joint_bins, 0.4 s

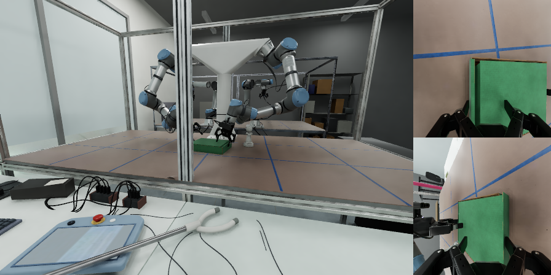R joints 33 -67 80 -14 113 -264, 435 -112 71, 13 70 -70, -12 -69 -71, 88. L joints -35 -130 -78 -120 -122 -63, 466 72 45, -5 -29 -95, -17 -94 30, 88. Camera 1688 256 341, -95 -23 -20, -24 97 0

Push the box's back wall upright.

128 130 127 127 128 128 255 128 128 128 128 128 128 254
